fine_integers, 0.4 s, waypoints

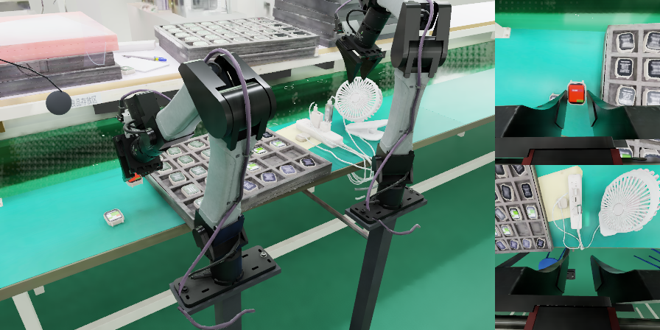R 283 -361 241, 42 1 -91, 0 -100 -1, 47. L 346 301 85, 78 20 -59, 16 -98 -12, 39. Camera -495 484 584, 74 -45 -50, -52 -85 0
28342,-36075,24130,-30591,-13,-6786,4679,34571,30092,8462,-26495,-1345,-13148,3934

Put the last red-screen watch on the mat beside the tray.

28385,-36065,24157,-30603,7,-6728,4632,35568,30169,7717,-26360,-670,-13440,2716
